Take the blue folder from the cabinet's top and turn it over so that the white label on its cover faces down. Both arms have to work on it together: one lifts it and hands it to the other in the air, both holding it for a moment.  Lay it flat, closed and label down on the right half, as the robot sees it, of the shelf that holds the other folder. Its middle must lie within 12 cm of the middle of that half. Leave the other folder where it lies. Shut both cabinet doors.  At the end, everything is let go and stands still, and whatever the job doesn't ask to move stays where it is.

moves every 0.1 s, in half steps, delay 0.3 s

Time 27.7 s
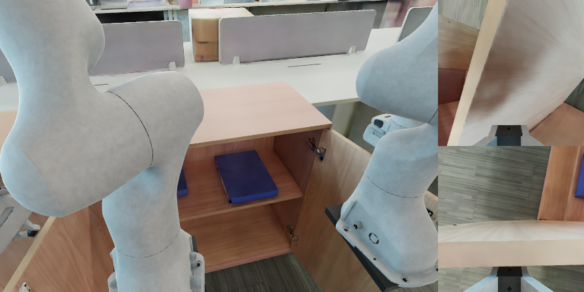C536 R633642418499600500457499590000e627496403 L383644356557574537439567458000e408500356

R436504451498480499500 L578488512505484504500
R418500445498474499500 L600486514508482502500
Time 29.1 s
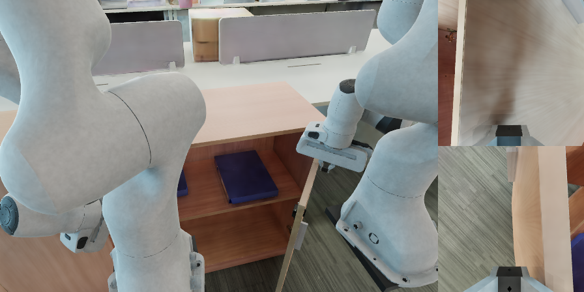C536 R580644413498600500412498547000e606492410 L435647377542567561465574442000e417496363

R524502482496510499500 L472502475
R520502483496506499500 L478502483499494502500
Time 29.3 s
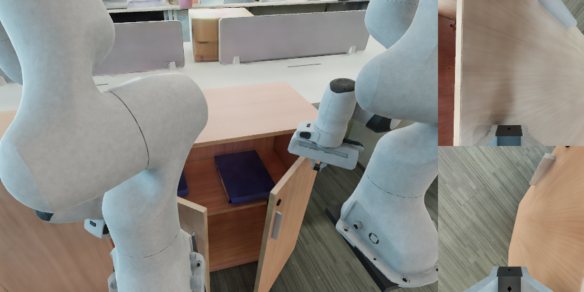C536 R574643415497600502408497540000e602492412 L443646387539566564469575441000e420496367

R512502483 L492500491
R507502483 L498500493
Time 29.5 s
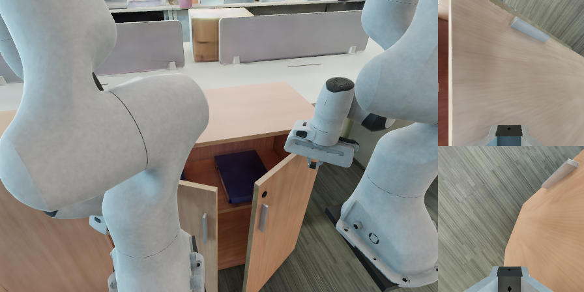C536 R574643416497600502408497540000e602492412 L443646387540566563468575442000e421496368

R505502483 L500500494
R505502483 L500500494
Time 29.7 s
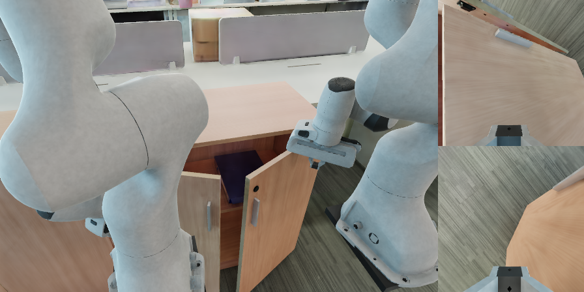C536 R575643416497600502409497542000e603492411 L441646386539567564469574441000e420496367

R507502485 L500500494
R505502491 L499500496
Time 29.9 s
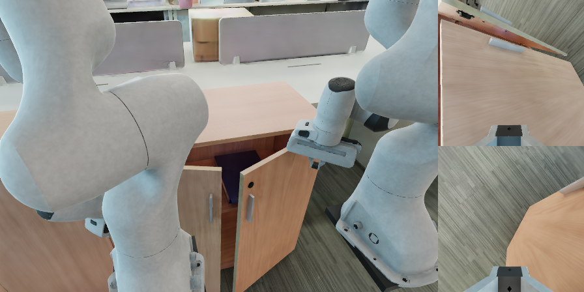C536 R575643416497600502409497542000e603492411 L441646386539567564469574441000e420496367

R505500497 L499500496
hold
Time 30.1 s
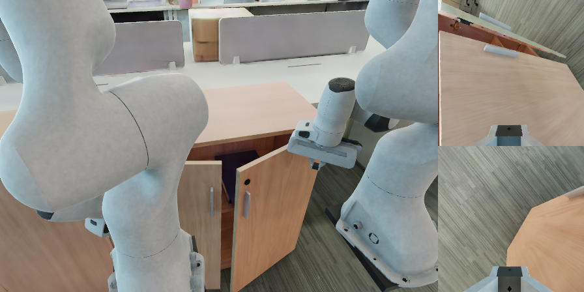C536 R575643415497600501409497542000e603492411 L441646386539567564469574441000e420496367

hold
hold
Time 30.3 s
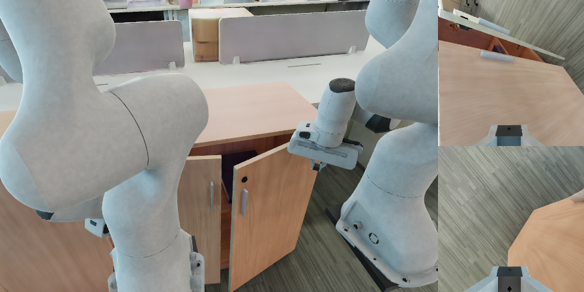C536 R576643414498600501409498542000e603492411 L441646386539567564469574441000e420496367

hold
hold
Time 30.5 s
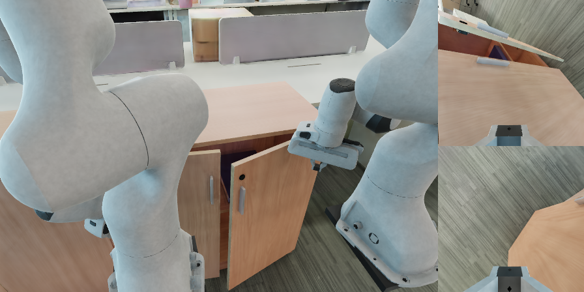C536 R576644414498600500409498542000e603492411 L441647386539567563469574440000e420496367

hold
hold
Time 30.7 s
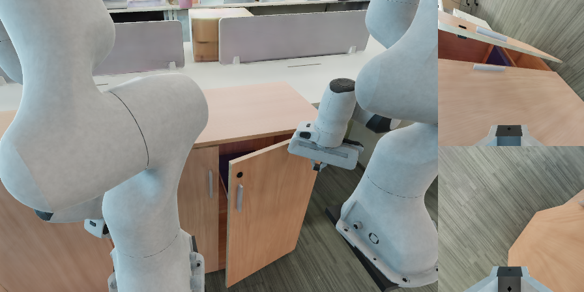C536 R576644414498600500409498542000e603492411 L441647386539567564469574440000e420496367

hold
hold
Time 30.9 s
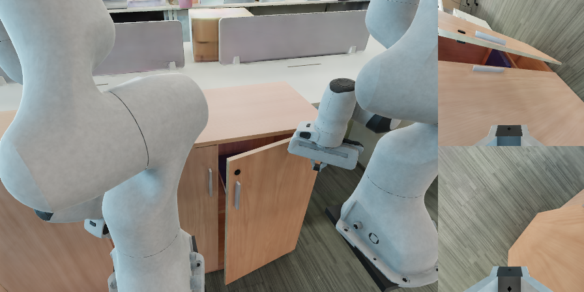C536 R576644414498600500409498542000e603492411 L441647386539567564469574440000e420496367

hold
hold
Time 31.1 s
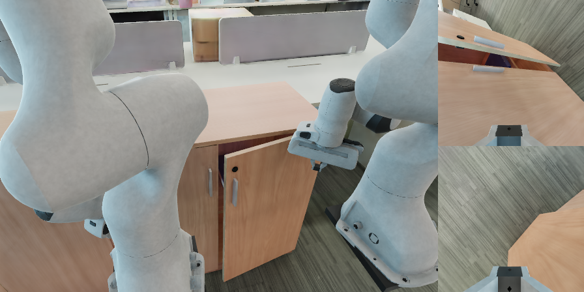C536 R576644414498600500409498542000e603492411 L441647386539567564469574441000e420496367

hold
hold
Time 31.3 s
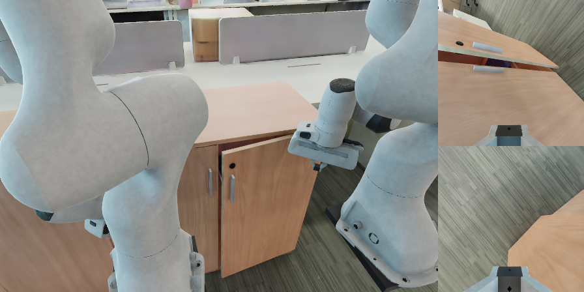C536 R576644414498600501409498542000e603492411 L441646386539567564469575441000e420496367

hold
hold
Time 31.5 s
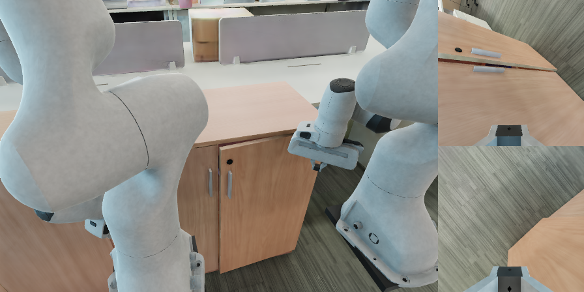C536 R576644414498600501409498542000e603492411 L441646386539567564469575441000e420496367

hold
hold
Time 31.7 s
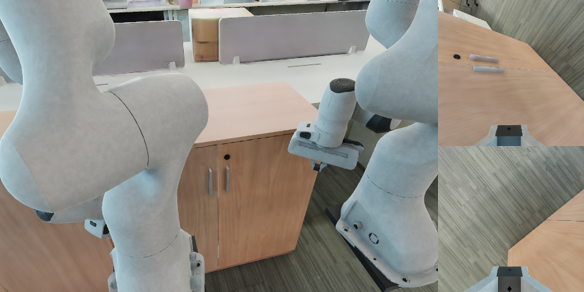C536 R576644414498600501409498542000e603492411 L441646386539567564469575441000e420496367

R499482502500500500540 L500480500500500500540
R499464502500500500540 L500462500500500500540
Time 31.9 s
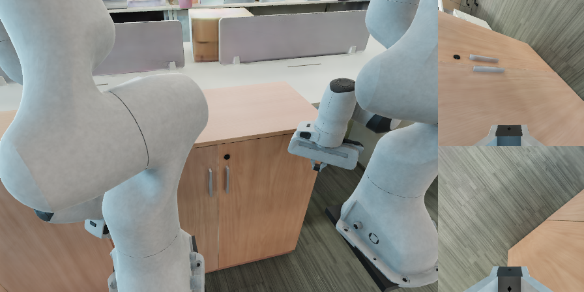C536 R576643414498600501409498542000e603492411 L441646386539567564469575441000e420496367

R498428499500500500540 L500424500500500500540
R494396498500500500540 L497388501500500500540
R491386495501500498531 L494374505500498500533
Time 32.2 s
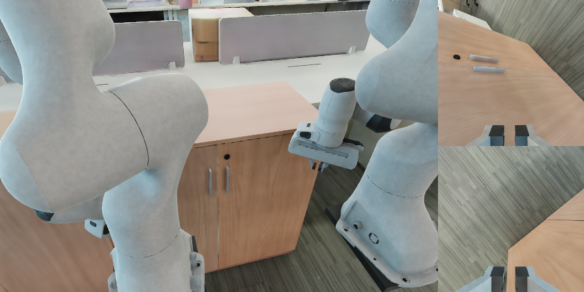C536 R576643414498600501409498542020e603491411 L441646385539567564469575441020e420496366

R487388494504500499517 L495372503499498502519
R480412492 L496394499
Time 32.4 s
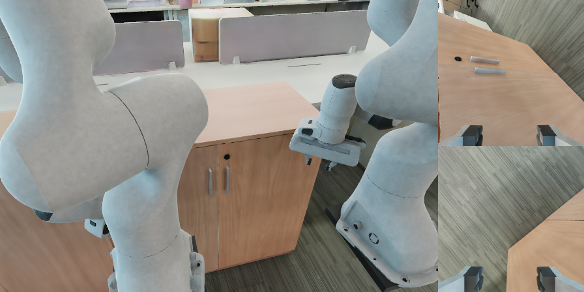C536 R577640415497600500409497542054e600488409 L442644385540566564469575442053e421493365

R476438488e411460435 L499420497495498503500
R481468488e444482464 L501448496493498502500
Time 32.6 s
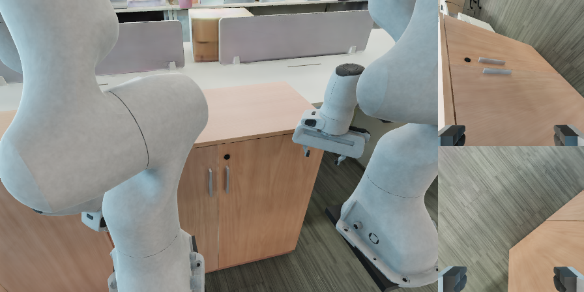C536 R579632415498600499409498541078e593483403 L441637386540565565470576443076e426487361

R489488488 L503468499493498502500
R495500488 L503482499494500500500
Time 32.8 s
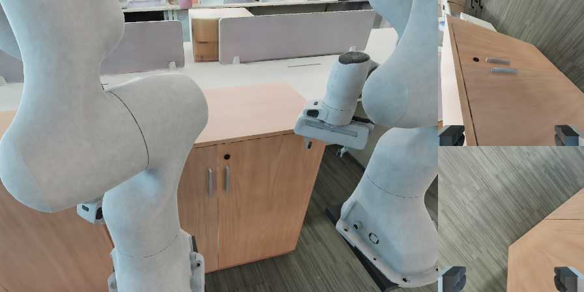C536 R578625416498600501409497541078e585477396 L441630386540564565469577443077e431481356

R499502491 L502486501494500500500
R498502493 L501488503494500500500
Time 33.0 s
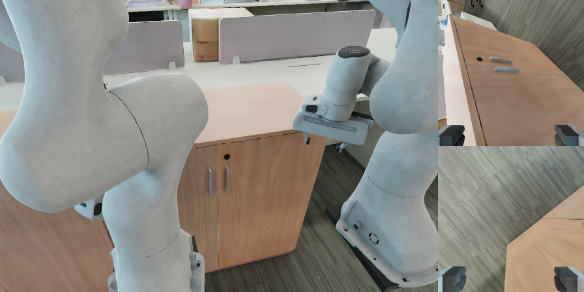C536 R576622415498600502409497540078e580475393 L441627386539564566469576443077e434478353

R498502493 L501488503494500500500
R498504493 L501486504494500500500
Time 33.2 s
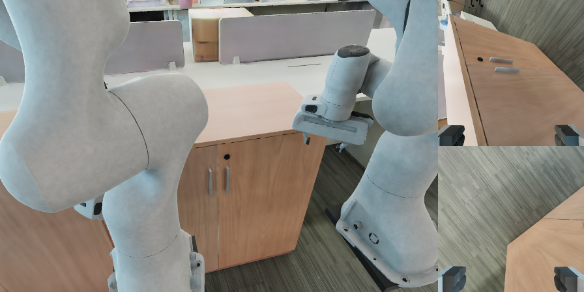C536 R576622415498600502408497540078e579475392 L441627385539564566469576443077e435477352

R497504495 L501486504
R497504497 L501488503
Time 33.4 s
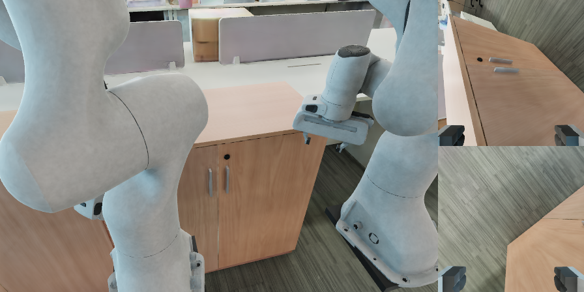C536 R576622415498600502409497541078e579475392 L441627385539565565469576443077e435477352

L502494501
L504498499
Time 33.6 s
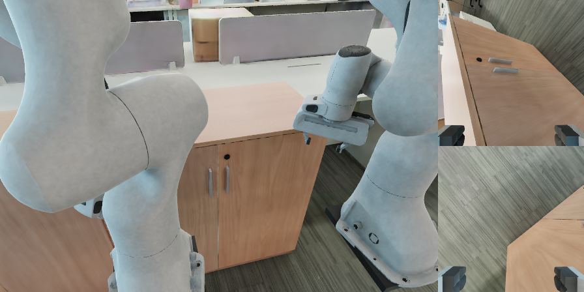C536 R576622415497600502409497542078e579475392 L441626385539566564469575441077e436476352

L504502499
L502504501
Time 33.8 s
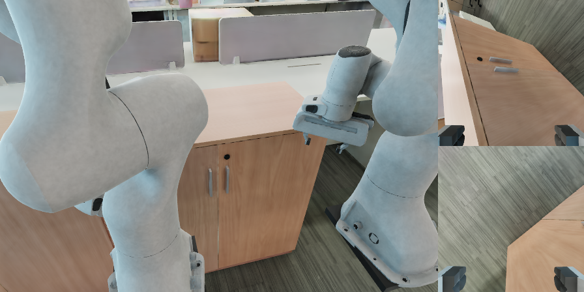C536 R576622414497600501409497542078e579475392 L441625386538566564469575441077e437475351

L500506500
L497504501
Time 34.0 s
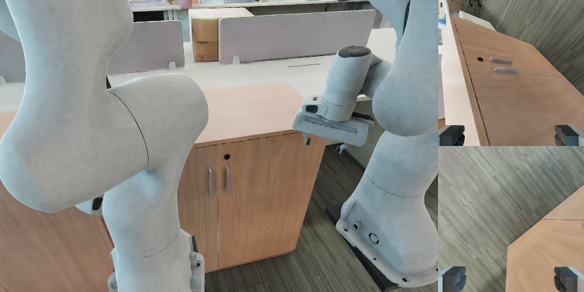C536 R576622414497600501409497542078e579475392 L441624386538567564469575441077e438475350

L497504501
L497504501
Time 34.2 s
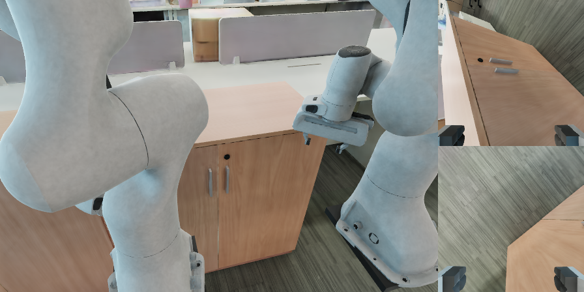C536 R576622414497600501409497542078e579475392 L441624386539567564469575441077e438475350

L497504501
L497504501
L497504501
L497504501
L497504501
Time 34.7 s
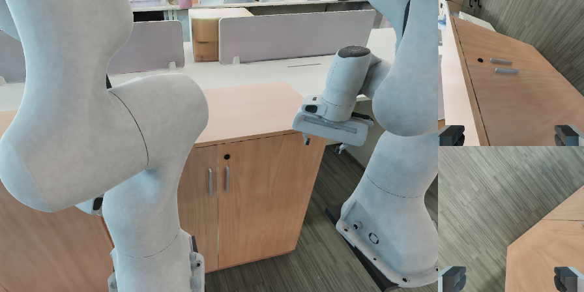C536 R576622414497600501409497542078e579475392 L441624386539567564469575441077e438475350

L497504501
L497504501
L497504501
L498504499
L498506499
L500506500
L500506500
L502504501
L502504501
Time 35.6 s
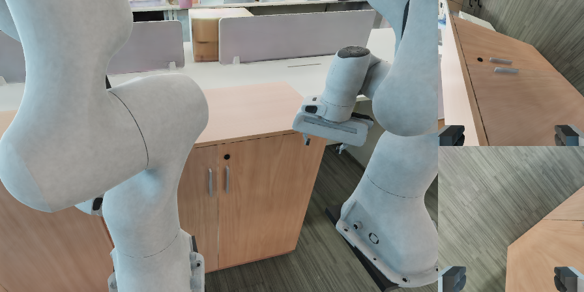C536 R576622414497600501409497542078e579475392 L441625386539567564469574441077e438475351

done
